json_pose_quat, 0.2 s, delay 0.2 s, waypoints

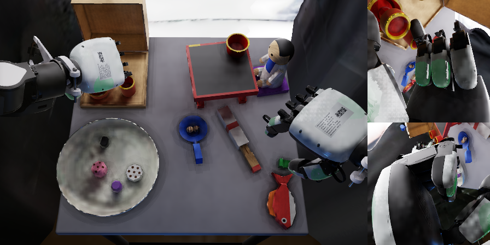R 364 -173 129, -20 69 -69, -76 -55 -33, 49, tips 36 107 75, 38 33 82, 11 74 12, 24 73 -4, 37 72 -19. L 539 181 52, -8 -4 -100, 49 -87 0, 48, tips 49 -110 61, 49 -37 66, 29 -76 1, 46 -71 -7, 57 -73 -27. Camera 149 0 702, 41 0 -91, 0 -100 0
{"right": {"position": [0.364, -0.173, 0.129], "rotation": [0.303, -0.846, 0.363, 0.247], "gripper": 0.049, "thumb": [0.036, 0.107, 0.075], "index": [0.038, 0.033, 0.082], "middle": [0.011, 0.074, 0.012], "ring": [0.024, 0.073, -0.004], "little": [0.037, 0.072, -0.019]}, "left": {"position": [0.539, 0.181, 0.052], "rotation": [0.010, 0.966, 0.255, -0.042], "gripper": 0.048, "thumb": [0.049, -0.110, 0.061], "index": [0.049, -0.037, 0.066], "middle": [0.029, -0.076, 0.001], "ring": [0.046, -0.071, -0.007], "little": [0.057, -0.073, -0.027]}}

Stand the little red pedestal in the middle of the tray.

{"right": {"position": [0.363, -0.173, 0.129], "rotation": [0.303, -0.847, 0.362, 0.245], "gripper": 0.055, "index": [0.038, 0.034, 0.082]}, "left": {"position": [0.539, 0.180, 0.050], "rotation": [0.012, 0.965, 0.257, -0.042], "gripper": 0.022, "thumb": [0.050, -0.103, 0.060], "index": [0.049, -0.044, 0.064]}}
